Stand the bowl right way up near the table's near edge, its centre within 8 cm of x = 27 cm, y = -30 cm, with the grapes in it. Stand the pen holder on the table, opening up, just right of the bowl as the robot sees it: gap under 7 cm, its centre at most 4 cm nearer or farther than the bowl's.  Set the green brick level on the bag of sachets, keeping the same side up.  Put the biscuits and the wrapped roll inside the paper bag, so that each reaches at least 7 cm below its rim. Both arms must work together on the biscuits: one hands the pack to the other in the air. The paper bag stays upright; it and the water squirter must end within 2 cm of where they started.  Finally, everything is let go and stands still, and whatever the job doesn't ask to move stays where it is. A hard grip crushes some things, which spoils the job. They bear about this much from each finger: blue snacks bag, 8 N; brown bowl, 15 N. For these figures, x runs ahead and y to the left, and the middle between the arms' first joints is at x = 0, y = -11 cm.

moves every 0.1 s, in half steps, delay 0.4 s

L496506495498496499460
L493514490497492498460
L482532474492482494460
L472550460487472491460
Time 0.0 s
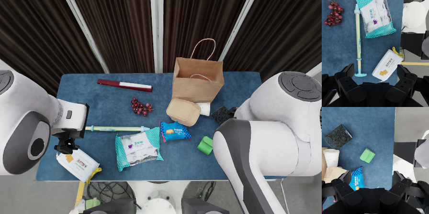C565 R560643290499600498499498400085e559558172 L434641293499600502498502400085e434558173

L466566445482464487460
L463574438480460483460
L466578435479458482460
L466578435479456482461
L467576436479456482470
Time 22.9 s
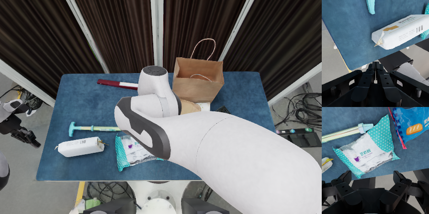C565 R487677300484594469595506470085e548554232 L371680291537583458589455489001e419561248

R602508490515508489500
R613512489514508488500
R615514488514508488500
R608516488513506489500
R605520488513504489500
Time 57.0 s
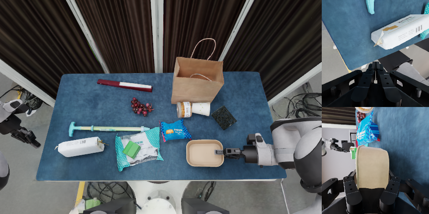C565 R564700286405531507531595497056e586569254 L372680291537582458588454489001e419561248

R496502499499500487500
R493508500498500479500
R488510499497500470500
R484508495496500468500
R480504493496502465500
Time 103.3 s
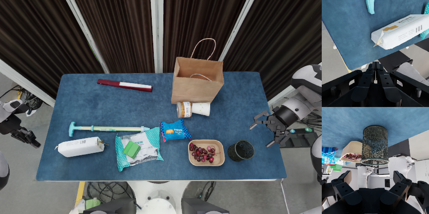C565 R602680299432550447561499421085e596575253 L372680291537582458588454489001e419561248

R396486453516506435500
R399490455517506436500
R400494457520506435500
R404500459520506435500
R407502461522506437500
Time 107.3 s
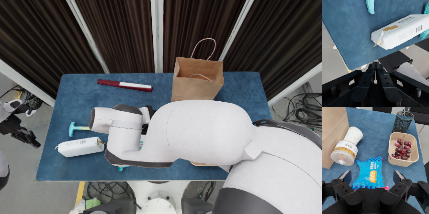C565 R508683311572569513520498402085e543565254 L372680291537582458588454489001e419561248

R496508492
R496506492
R496506492
R496506492
R499506494
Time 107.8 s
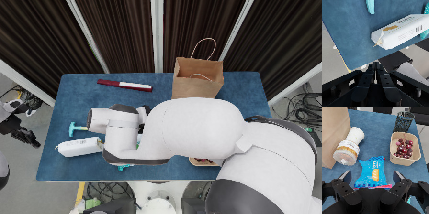C565 R507684312573568513519498402085e542567256 L372680291537582458588454489001e419561248

R501504496
hold
hold
hold
hold
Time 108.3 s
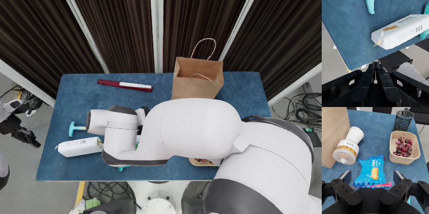C565 R506685311573567513519499402085e541568257 L372680291537582458588454489001e419561248

hold
R506506499
R510514500
R520536503
R529556504
R531570505
R531576505
R525570503
R520562503
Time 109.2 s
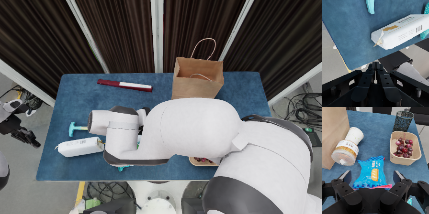C565 R509687312574566514518500402085e541569258 L372680291537582458588454489001e419561248

R516554502
R515550503
R515548503
R515548503
R512540501
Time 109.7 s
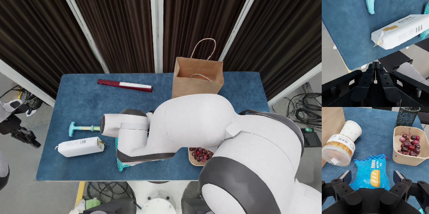C565 R515699313574565513518499402085e542573263 L372680291537582458588454489001e419561248

R506532499
R500520500
R496512499
R493506500501498506482
R493506500501498506482
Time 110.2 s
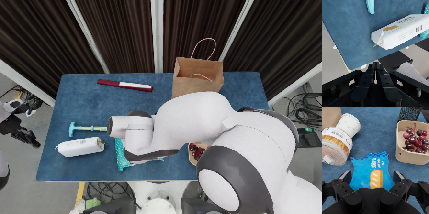C565 R519706313574565513518499402085e542576266 L372680291537582458588454489001e419561248

R493506500501498506486
R497504498502500504495
R498504499
hold
hold
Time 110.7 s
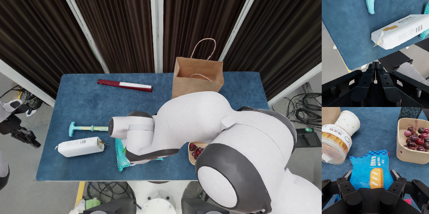C565 R518707314574566513519499402067e542576267 L372680291537582458588454489001e419561248

hold
hold
hold
hold
R500494497
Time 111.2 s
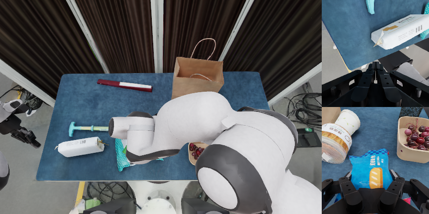C565 R518707314573567514519500402067e542576266 L372680291537582458588454489001e419561248

R500488497
R498468496
R496450495
R498422493
R499398492
R502374494
R509358494495498496500
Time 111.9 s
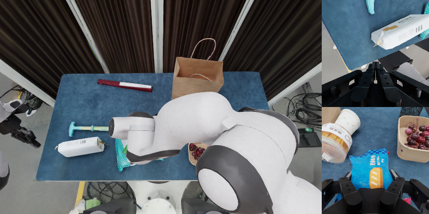C565 R518707314572568515519501402067e542574264 L372680291537582458588454489001e419561248

R515354493495498494500
R522356491493500492500
R521382488493500492500
R521408485493500492500
R519440484493500492500
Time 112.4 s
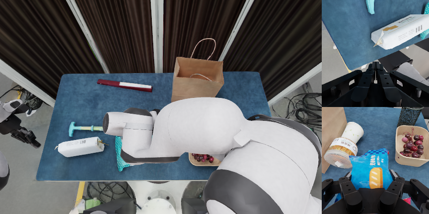C565 R515688315571569516519503402067e543566254 L372680291537582458588454489001e419561248

R519464481492502494500
R516476482490502493500
R515482483489502495500
R512480484489502495500
R511480485491502496500
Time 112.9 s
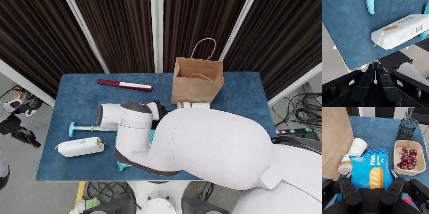C565 R516676316571568517520505402067e544560245 L372680291537582458588454489001e419561248

R508480489494502495500
R505484494
R501490498
R497496500
hold
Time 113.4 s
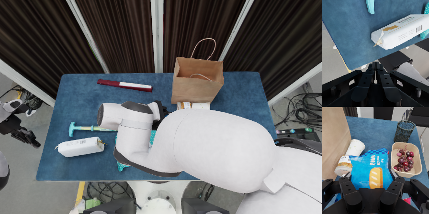C565 R518675314572568514519501402067e545559244 L372680291537582458588454489001e419561248

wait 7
R500504500
R496492505496496502500
R493480510495492504500
R486454522490482510500
R482430531488474513500
R484426533489474515500
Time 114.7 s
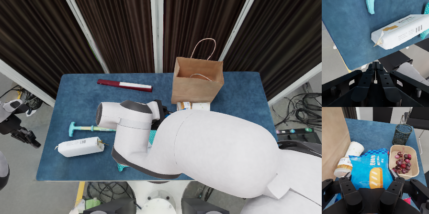C565 R518674313573567514519500402067e545558243 L372680291537582458588454489001e419561248

R482416534491470516500
R481412533488468516500
R483418530488468516500
R482414534488466516500
R483414537488464516500
